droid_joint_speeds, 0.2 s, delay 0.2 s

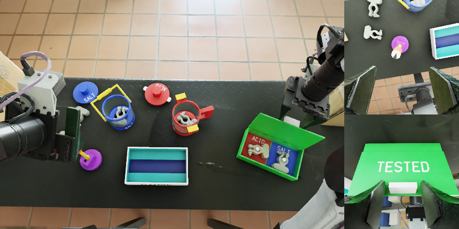R joints -13 119 106 -85 -1 9, 324 -298 121, -14 6 -99, -39 -92 0, 57. L joints 17 67 77 -71 14 25, 232 270 238, 51 -10 -85, -20 -98 -1, 83. Camera 102 30 702, 38 1 -93, 1 -100 0

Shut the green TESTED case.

[0.00, 0.02, 0.04, -0.03, 0.00, 0.00, 0.44, 0.00, 0.00, 0.00, 0.00, 0.00, 0.00, 0.04]
